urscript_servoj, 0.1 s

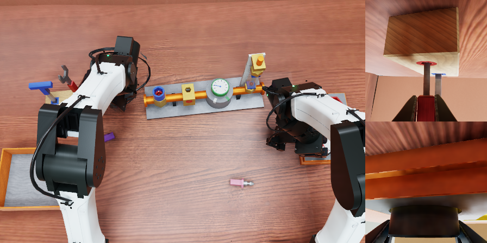R joints 11 113 64 -60 39 -62, 277 -310 47, -14 -66 -73, 98 -21 0, 53. L joints -9 125 88 -49 -51 94, 431 315 82, 17 76 -63, -98 20 -2, 15. Camera 37 41 896, 35 1 -94, -3 -100 -2
servoj([0.1910, 1.9740, 1.1159, -1.0425, 0.6829, -1.0778]) # right
rq_move(120) # right
servoj([-0.1536, 2.1779, 1.5304, -0.8477, -0.8948, 1.6422]) # left
rq_move(217) # left

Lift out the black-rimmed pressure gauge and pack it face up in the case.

rq_move(225) # right
servoj([-0.1529, 2.1839, 1.5290, -0.8480, -0.8915, 1.6424]) # left
rq_move(255) # left
